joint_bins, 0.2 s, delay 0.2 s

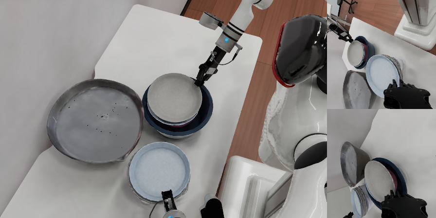R joints 26 54 19 101 -16 13 -15, 285 -179 122, 30 61 -74, -41 -62 -67, 15. L joints -33 -39 -2 -107 152 17 55, 256 240 146, 31 -53 -79, -44 66 -61, 14. Camera 183 471 1023, 17 -49 -86, -94 -34 0

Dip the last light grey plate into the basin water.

128 131 128 126 127 128 128 0 127 133 131 128 129 133 126 57
